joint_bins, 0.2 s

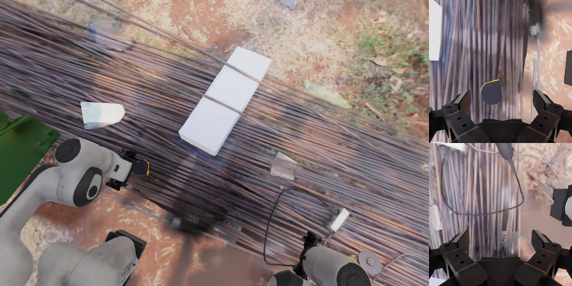R joints 1 -42 0 -153 0 113 44, 332 -300 424, 2 -1 -100, -100 -4 -2, 85. L joints 2 -38 12 -161 -3 125 55, 329 352 356, 5 -17 -98, -100 -6 -4, 85. Camera 334 6 1292, 24 11 -96, 42 -91 0

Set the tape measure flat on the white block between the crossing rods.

128 128 128 128 128 128 128 255 125 144 147 126 116 145 151 255
